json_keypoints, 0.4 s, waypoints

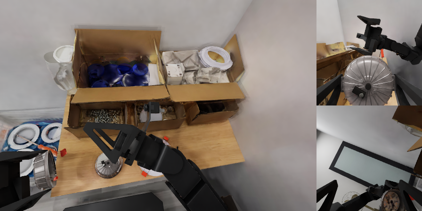R 353 -72 214, 43 87 26, 39 9 -92, 99. L 297 58 123, 17 -95 27, -97 -21 -13, 82. Camera 237 -144 503, 47 -19 -86, -14 -98 14
{"right": {"points": [301.9, -176.2, 182.7, 330.0, -77.4, 268.6, 376.2, -67.3, 159.4]}, "left": {"points": [276.4, 171.9, 90.9, 247.7, 47.3, 116.2, 346.1, 68.7, 129.4]}}

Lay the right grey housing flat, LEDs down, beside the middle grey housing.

{"right": {"points": [306.0, -190.1, 183.1, 337.3, -91.2, 268.1, 382.6, -83.0, 157.7]}, "left": {"points": [276.9, 166.7, 106.3, 271.6, 43.0, 108.7, 330.9, 55.5, 113.8]}}
